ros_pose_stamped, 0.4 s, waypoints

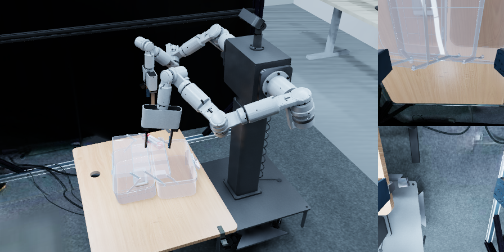R 418 -422 144, 4 1 -100, 0 -100 -1, 94. L 537 161 260, 18 5 -98, -97 16 -17, 94. Camera 869 1474 1279, -28 -78 -56, -94 34 0
right_pose: {position: {x: 0.4181, y: -0.4220, z: 0.1443}, orientation: {x: -1.000, y: 0.000, z: -0.020, w: 0.005}}
right_gripper: {position: 0.0940}
left_pose: {position: {x: 0.5370, y: 0.1614, z: 0.2599}, orientation: {x: -0.645, y: 0.759, z: -0.040, w: 0.082}}
left_gripper: {position: 0.0940}

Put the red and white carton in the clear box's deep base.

right_pose: {position: {x: 0.4314, y: -0.3783, z: 0.1359}, orientation: {x: -0.974, y: -0.220, z: -0.002, w: 0.059}}
left_pose: {position: {x: 0.5379, y: 0.1618, z: 0.2604}, orientation: {x: -0.646, y: 0.757, z: -0.040, w: 0.084}}
